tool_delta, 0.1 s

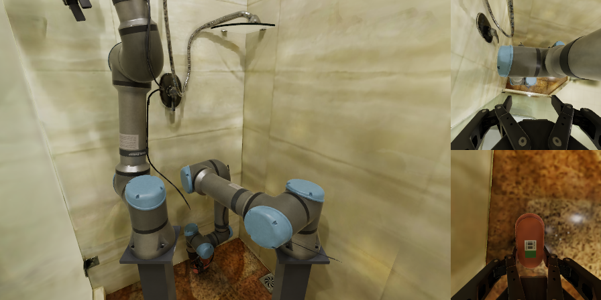R -158 1084 898, 8 99 7, 60 0 -80, 54. L -354 -133 604, 28 96 7, 66 -15 -74, 87. Camera 1112, 0 35 94, 100 -1 0

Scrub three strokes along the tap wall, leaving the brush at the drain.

R516501502500502501459 L500500500500500500501
